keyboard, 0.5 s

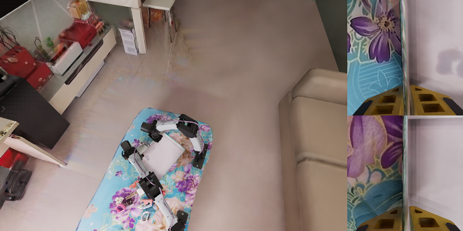R -139 1234 569, -7 99 11, 76 13 -64, 6. L -250 1235 436, 11 94 33, 77 13 -62, 6. Camera 1269, 0 84 54, 100 0 0

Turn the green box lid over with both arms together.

R> a27 r106 w11 i10 q2 j13 x6 L> a25 r112 w20 i12 q3 j14 x6
